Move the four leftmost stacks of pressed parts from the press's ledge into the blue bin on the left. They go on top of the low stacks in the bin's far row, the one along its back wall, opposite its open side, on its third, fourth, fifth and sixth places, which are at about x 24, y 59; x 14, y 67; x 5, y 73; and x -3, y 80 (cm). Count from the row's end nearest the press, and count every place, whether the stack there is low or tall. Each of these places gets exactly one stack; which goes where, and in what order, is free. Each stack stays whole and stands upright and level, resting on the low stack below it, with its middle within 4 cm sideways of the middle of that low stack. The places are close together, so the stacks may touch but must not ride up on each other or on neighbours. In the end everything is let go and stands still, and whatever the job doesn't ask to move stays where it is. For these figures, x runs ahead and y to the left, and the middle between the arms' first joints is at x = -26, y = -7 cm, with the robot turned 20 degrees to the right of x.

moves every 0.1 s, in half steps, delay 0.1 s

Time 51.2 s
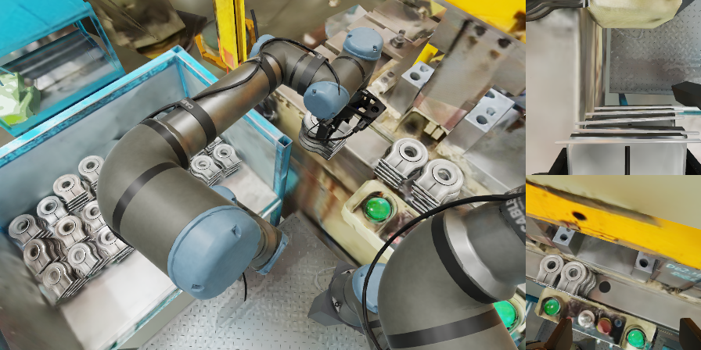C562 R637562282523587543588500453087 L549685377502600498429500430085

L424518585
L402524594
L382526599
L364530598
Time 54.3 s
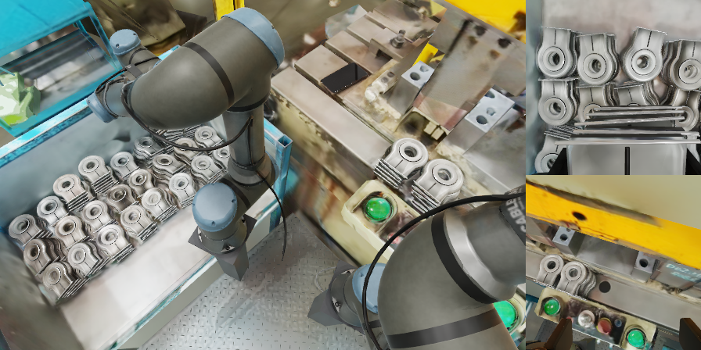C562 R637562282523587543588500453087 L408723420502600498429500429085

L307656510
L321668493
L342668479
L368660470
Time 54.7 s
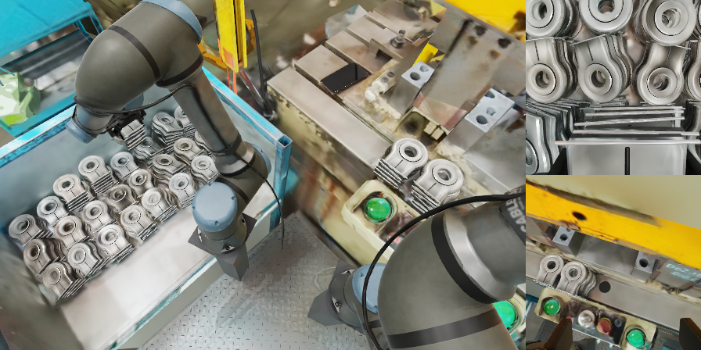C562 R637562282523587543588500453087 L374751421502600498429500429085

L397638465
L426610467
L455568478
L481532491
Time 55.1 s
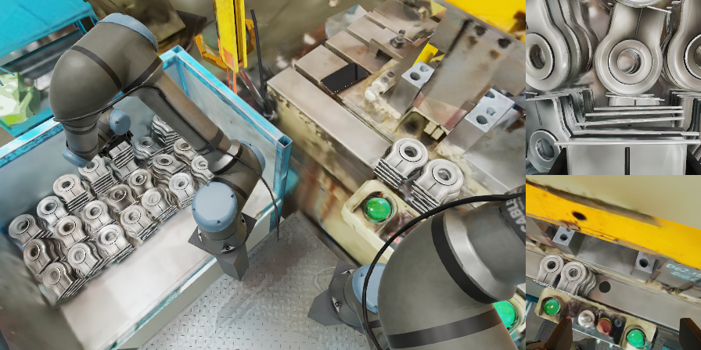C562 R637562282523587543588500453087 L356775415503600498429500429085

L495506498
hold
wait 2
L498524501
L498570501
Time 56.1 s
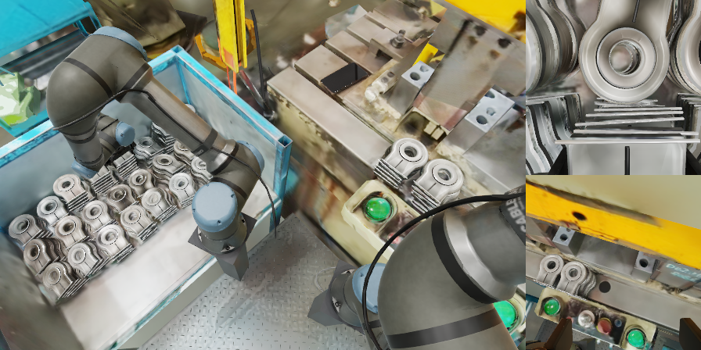C562 R637562282523587543588500453087 L355789415502600498429500429085

hold
hold
L500502500500498500514
hold
hold
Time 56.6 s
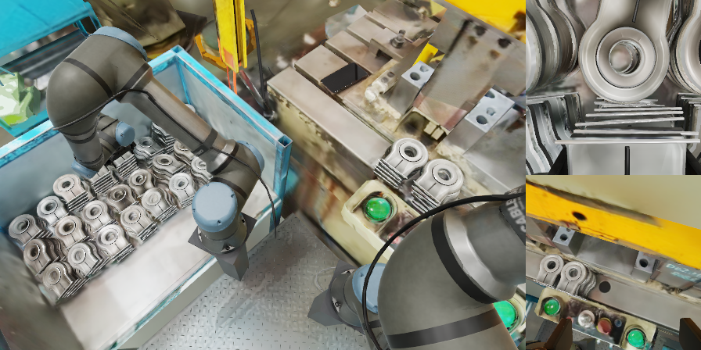C562 R637562282523587543588500453087 L355789415502600498430500429086

hold
hold
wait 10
L501478497
L503420492
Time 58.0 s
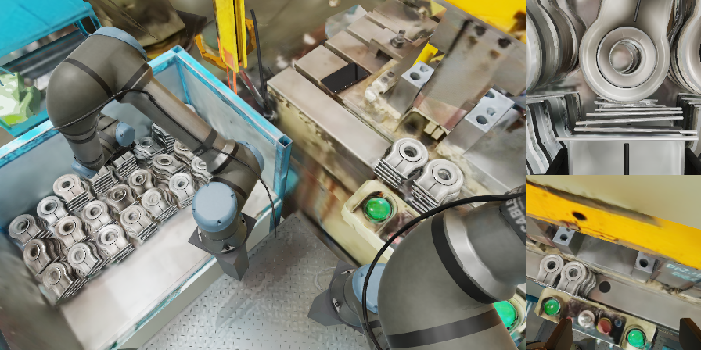C562 R637562282523587543588500453087 L355789415502600498430500429088

L510348482
L520296471
L536290462
L545318462
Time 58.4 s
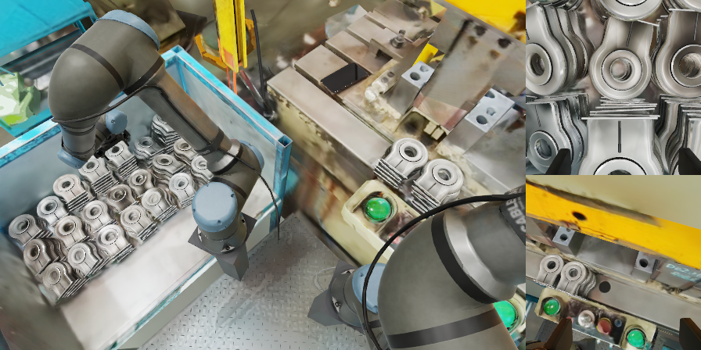C562 R637562282523587543588500453087 L358763411503600498430500428088

L538378472
L518444487
L503486497
hold
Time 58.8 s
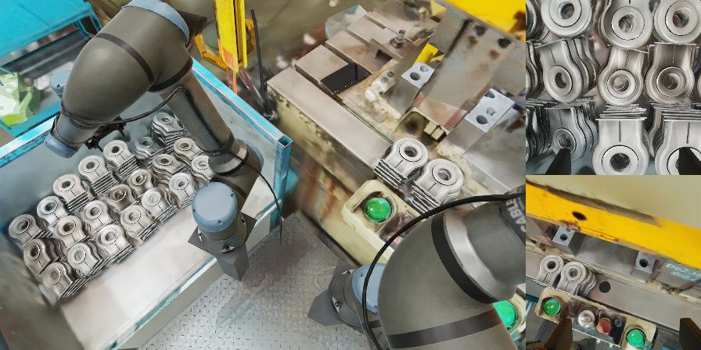C562 R637562282523587543588500453087 L363743406503600498430500428088

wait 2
L514488511500504500500
L558464537500508500500
L628428570500516500500
L700400588501524502500
L759382583501530502500
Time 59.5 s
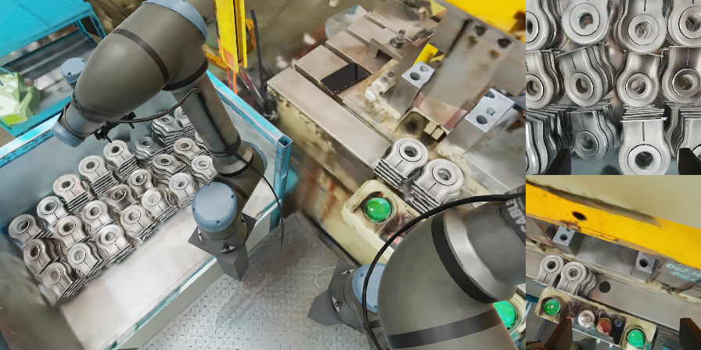C562 R637562282523587543588500453087 L377735414502600497426500433088

L682422548500520500500
L702422525500522500500
L736420499500526500500
L712428499500524500500
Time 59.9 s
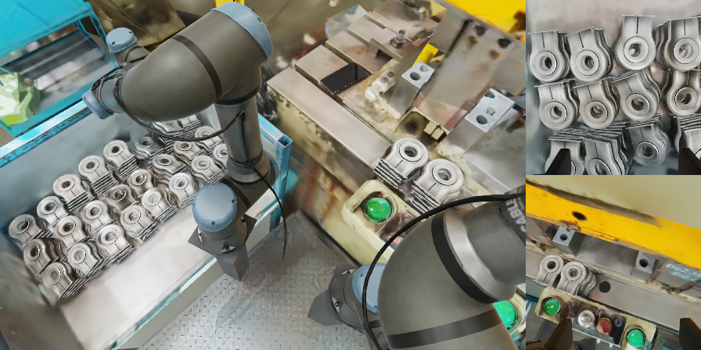C562 R637562282523587543588500453087 L416719423502600497416500445088

L701440469500524500500
L709448439500526500500
L763438402502534499500
L706460392500528500500
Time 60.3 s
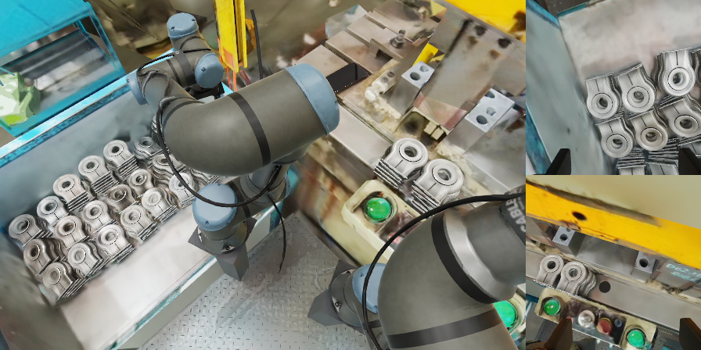C562 R637562282523587543588500453087 L457707416501600497408500461088

L648476405500522500500
L589488436500514500500
L539496469
L509500491
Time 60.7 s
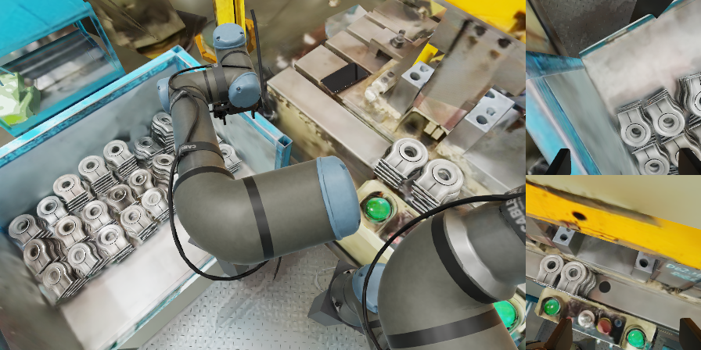C562 R637562282523587543588500453087 L483702401501600497404500473088

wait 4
L506500499
L521494504500506500500
L543486509500514500500
L566476514500522500500
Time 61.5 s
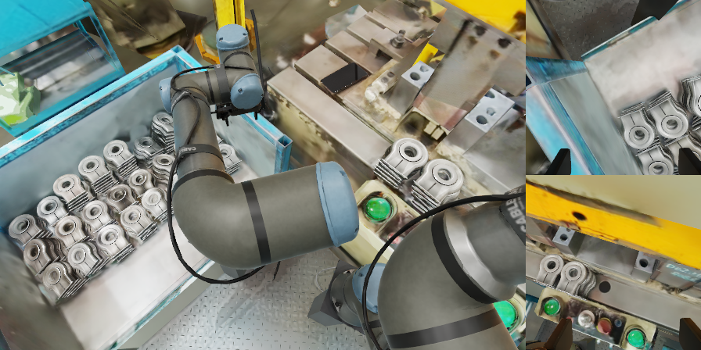C562 R637562282523587543588500453087 L485702400501600497403500475088

L587472513500528500500
L609468508500532500500
L630464501500538500500
L647460491500540500500
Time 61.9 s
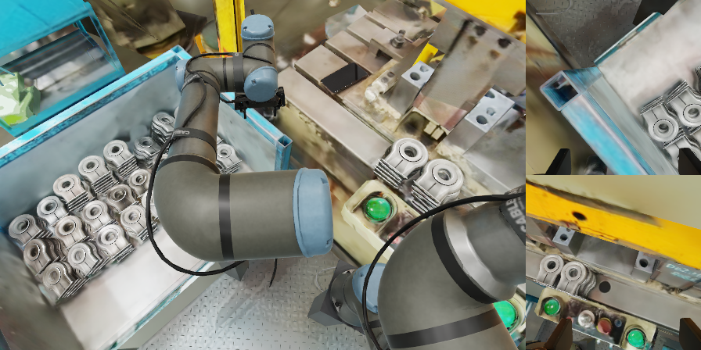C562 R637562282523587543588500453087 L502697402500600497400500493088

L662458475500544500500
L672458458500546500500
L679460439500548500500
L679462420500548500500
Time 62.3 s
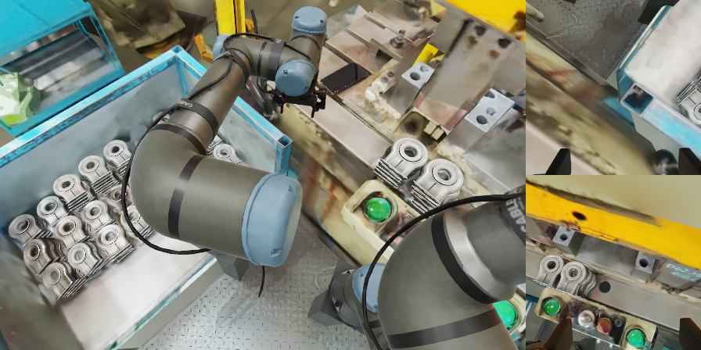C562 R637562282523587543588500453087 L535689395499600497403500525088

L675464402502548499500
L664466387502546499500
L650468375500544500500
L632472370500540500500
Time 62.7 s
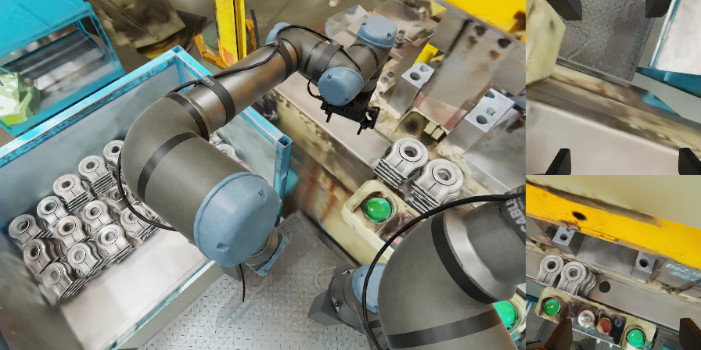C562 R637562282523587543588500453087 L562683379499600497413500549088

L613476370500538500500
L593480379500532500500
L571484396500526500500
L552488420500518500500
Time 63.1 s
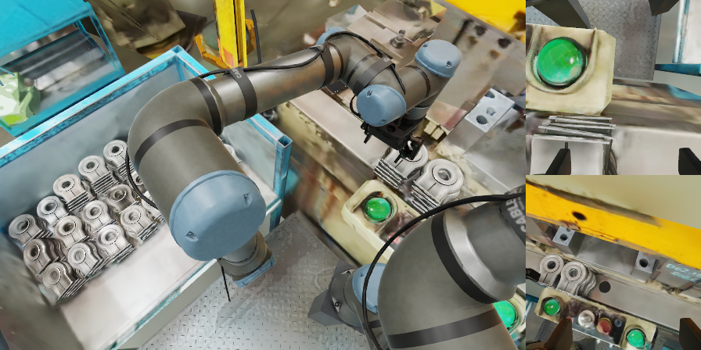C562 R637562282523587543588500453087 L582679356498600498426500568088

L530494449500512500500
L514496478
L504498494
hold
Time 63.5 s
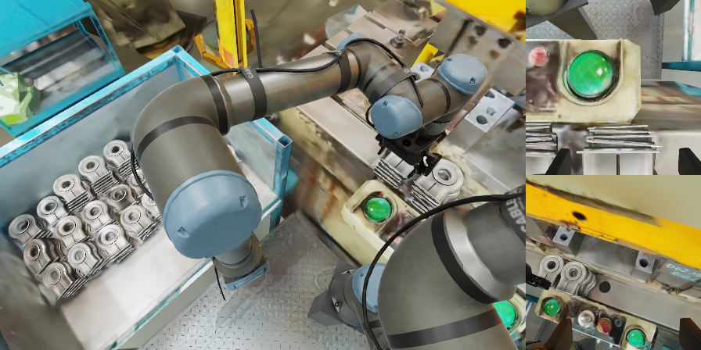C562 R637562282523587543588500453087 L587678347498600498431500573088

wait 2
L512522508
L527568521
L531588525500502500500
L518560516
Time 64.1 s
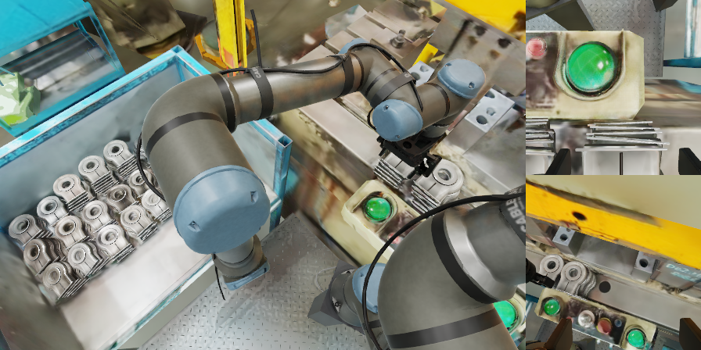C562 R637562282523587543588500453087 L590685349498600498431500573088

L504520505
hold
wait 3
L493500510500506500500
L480500529500522500500
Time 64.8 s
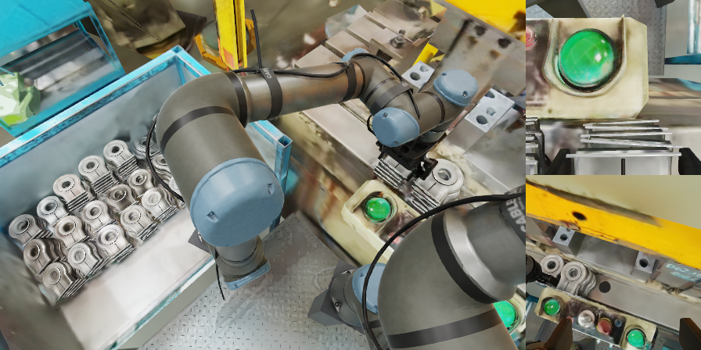C562 R637562282523587543588500453087 L591690351498600498432500574088

L470500544500536500500
L471500542500534500500
L484500523500518500500
L494500507
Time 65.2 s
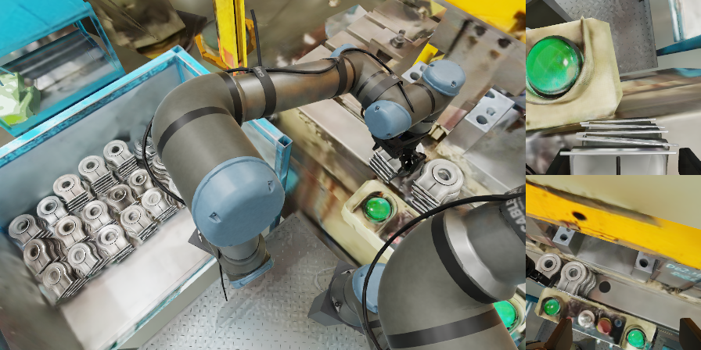C562 R637562282523587543588500453087 L587690357497600498447500585088

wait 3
L509510505
L528532509
L538544511
L527528506
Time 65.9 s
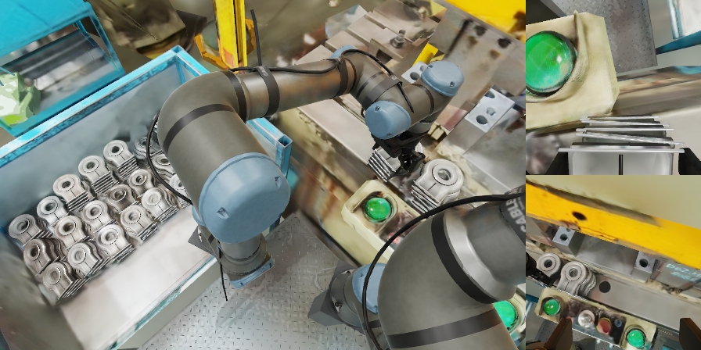C562 R637562282523587543588500453087 L589693358497600498447500585088

L510508502
hold
hold
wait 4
L502500499500502500460
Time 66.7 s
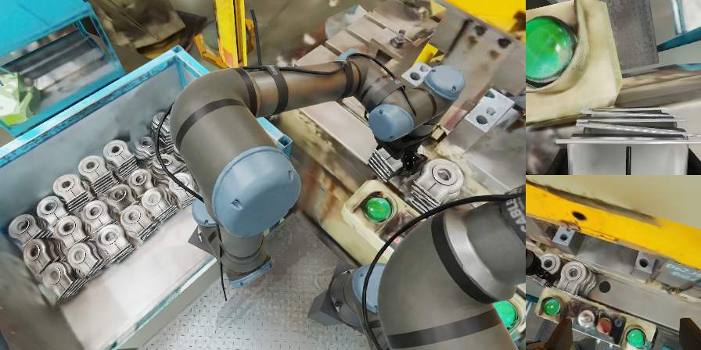C562 R637562282523587543588500453087 L591695359497600498447500585088

L502500499500502500460
L500500500500502500460
L500502500500500500460
L500502500500500500460
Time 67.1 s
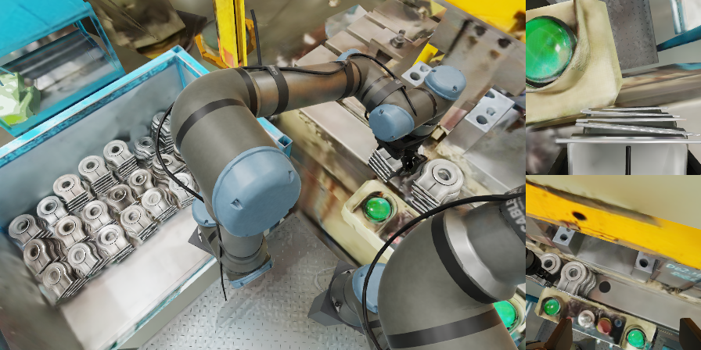C562 R637562282523587543588500453087 L591695359497600498448500585085

L500500500500500500460
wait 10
L499496498
L497490497
L493484494
L492478493
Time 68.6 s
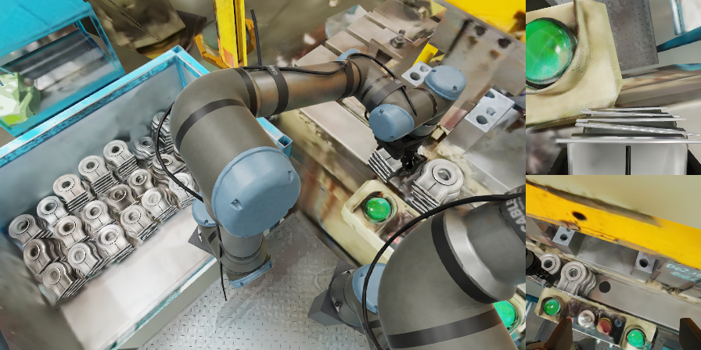C562 R637562282523587543588500453087 L591695359497600498448500585085

L492474493
L491474491
L495480494
L501488497
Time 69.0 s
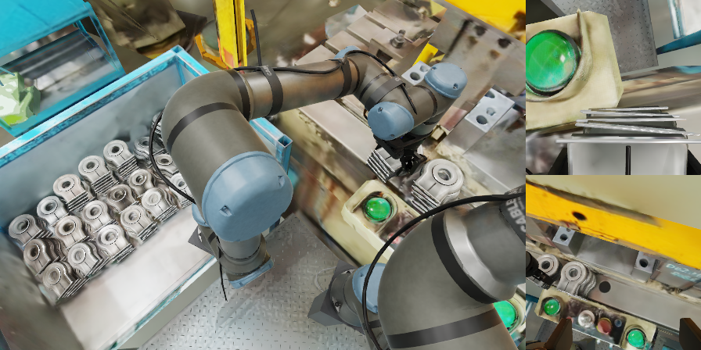C562 R637562282523587543588500453087 L589692357497600498448500585085

L503494501
L503494501
L502494499
L502494499
L500496500
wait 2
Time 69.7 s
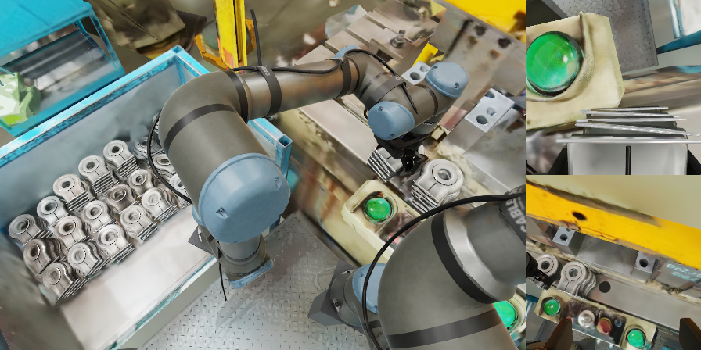C562 R637562282523587543588500453087 L589691357497600498448500585085

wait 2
L488496503500494500490
L455486507500476500490
L409476508500452500490
L371472505500432500490
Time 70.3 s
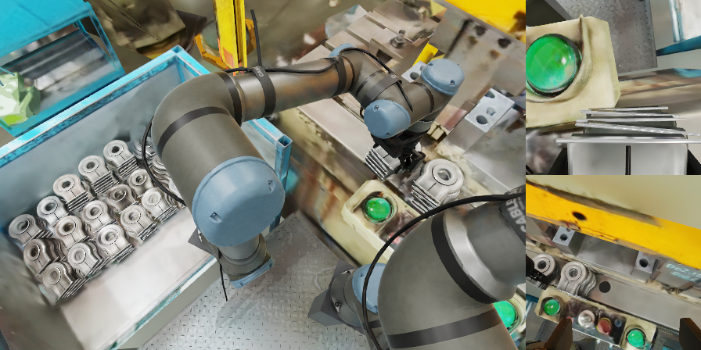C562 R637562282523587543588500453087 L585689358498600498441500581085

L354474498500420500490
L352484488500418500490
L366496479500422500490
L392506479498436501490
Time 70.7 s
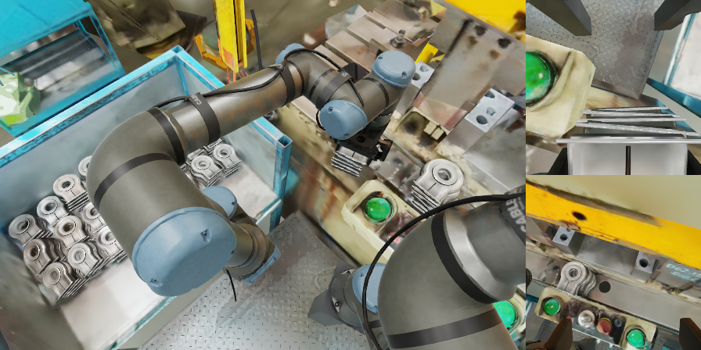C562 R637562282523587543588500453087 L559685357499600498410500544085

L432508485498458501490
L470506492499480503490
L492504497
hold
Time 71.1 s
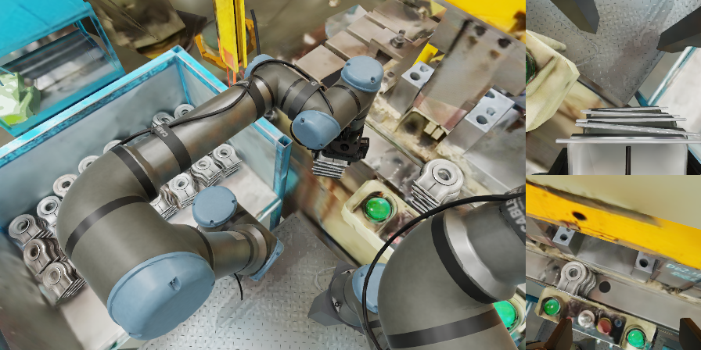C562 R637562282523587543588500453087 L548685354499600497402500520085

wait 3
L498500505
L493502519500496500490
L482506539500490500490
L470510560500484500490
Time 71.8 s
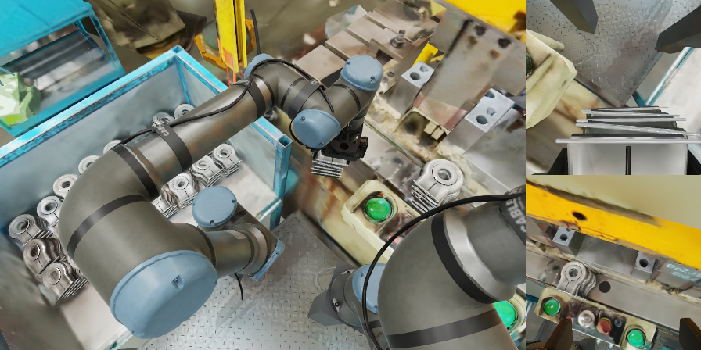C562 R637562282523587543588500453087 L546686357499600497402500518085

L456516577500480500490
L444518591500476500490
L429520600500474500490
L412522606500470500490
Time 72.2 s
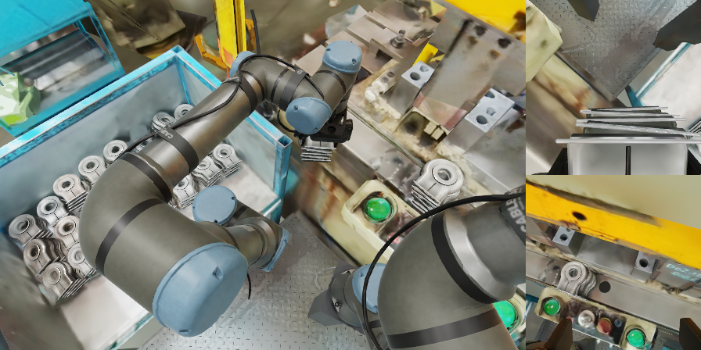C562 R637562282523587543588500453087 L539688371499600497400500506085

L394524607500466500490
L379526602500464500490
L367526595500462500490
L356526585500462500490
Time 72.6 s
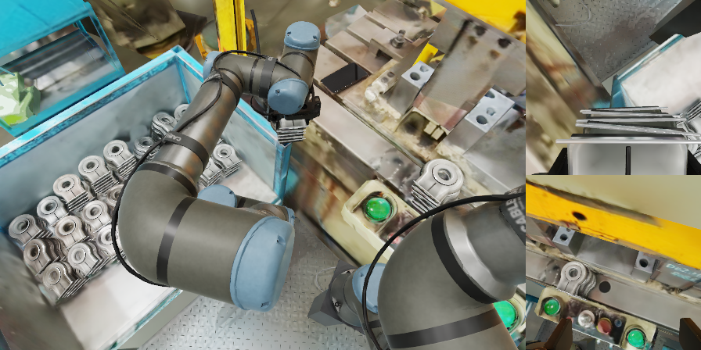C562 R637562282523587543588500453087 L519692390500600497401500484085

L348526571500462500490
L341526556500462500490
L338528540500462500490
L340526526500462500490
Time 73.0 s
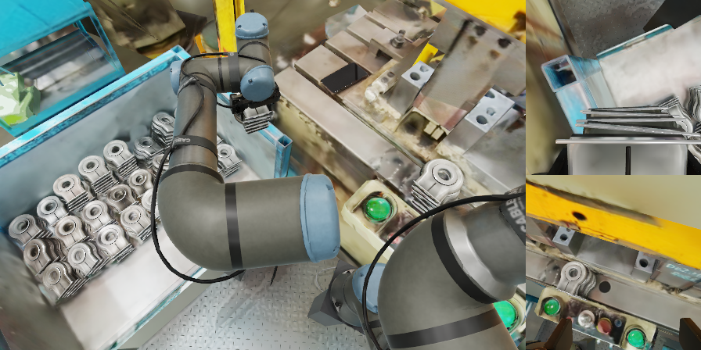C562 R637562282523587543588500453087 L491696402501600497408500461085

L347524512499464498490
L359522498499466498490
L372522488499470498490
L386520481500474500490
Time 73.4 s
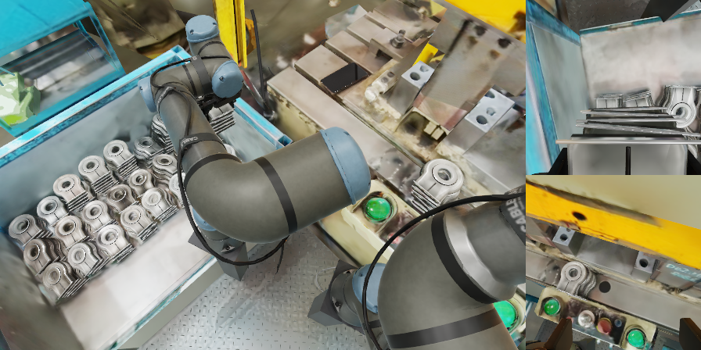C562 R637562282523587543588500453087 L464700404502600498419500441085

L405516479500478500490
L425514479500482500490
L445510481500486500490
L466508487500492500490
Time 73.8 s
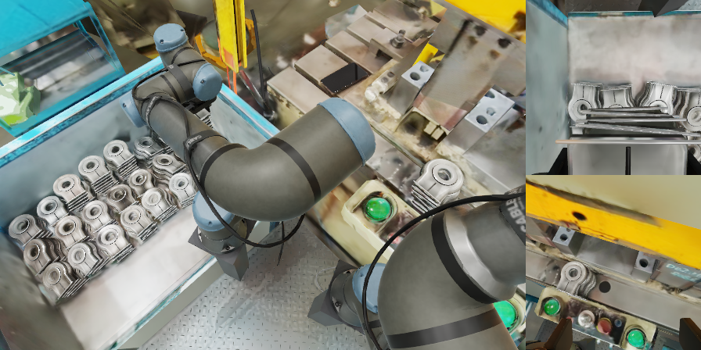C562 R637562282523587543588500453087 L447703401502600498428500431085

L486504493
L497502499
hold
hold
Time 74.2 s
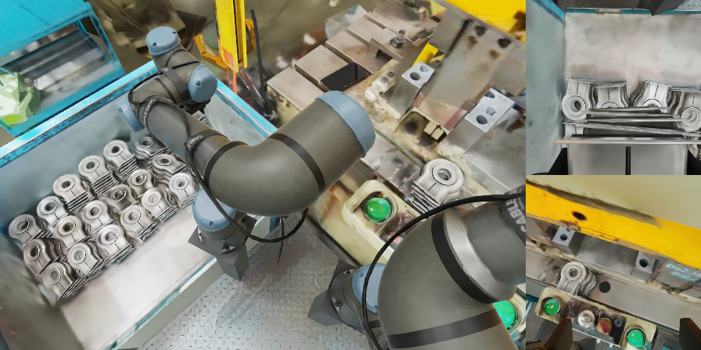C562 R637562282523587543588500453087 L444703400502600498429500429085

hold
L495504504
L479508516
L456514535
L431520555
L410534569
L390552578
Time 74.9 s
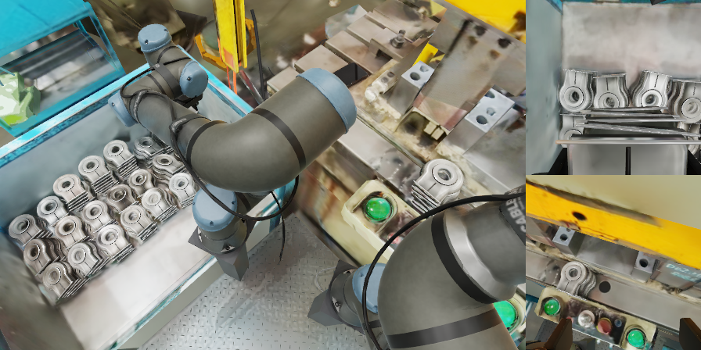C562 R637562282523587543588500453087 L434707408502600498429500429085

L376572584500498500490
L367592584
L363612581
L364630574
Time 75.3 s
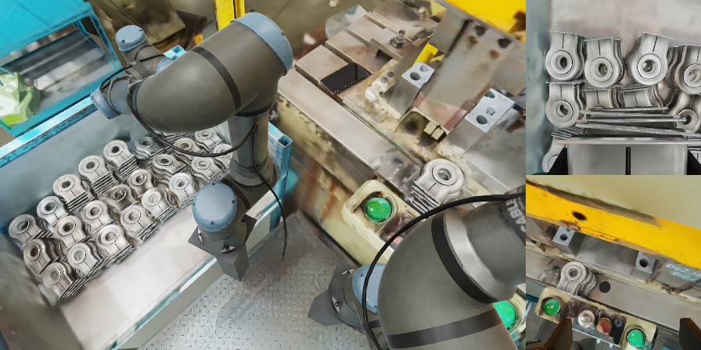C562 R637562282523587543588500453087 L414720421502600498430500429085

L367646566
L377656553
L390662538500498500490
L409658526
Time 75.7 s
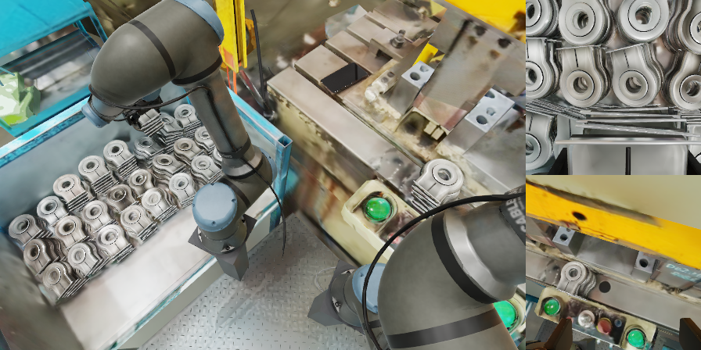C562 R637562282523587543588500453087 L390747433502600498430500429085

L426646516
L443624510
L460596505
L477560502
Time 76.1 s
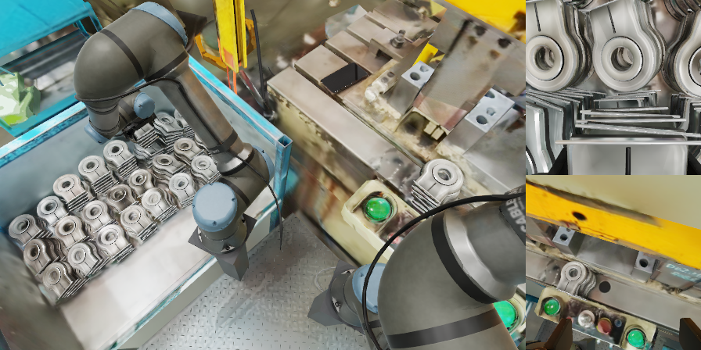C562 R637562282523587543588500453087 L378772436503600498431500428085

L488526499
L496506500
hold
hold
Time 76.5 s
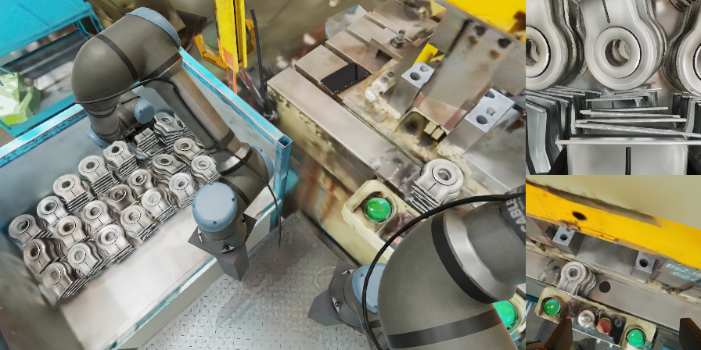C562 R637562282523587543588500453087 L376778436503600498431500428085

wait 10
L496524502
L496570502
L496588502
L498558501
L498518501
